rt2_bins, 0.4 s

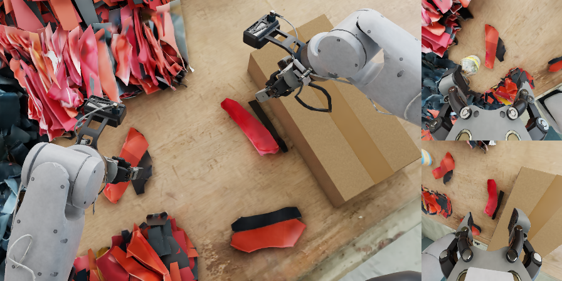R 535 -176 173, 20 39 -90, 43 -86 -28, 81. L 495 174 165, 24 -18 -95, -61 -79 -1, 106. Camera 233 65 1119, 24 -9 -97, -34 -94 0

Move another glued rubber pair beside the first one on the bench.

0 94 45 123 170 134 125 23 137 98 74 144 157 112 38
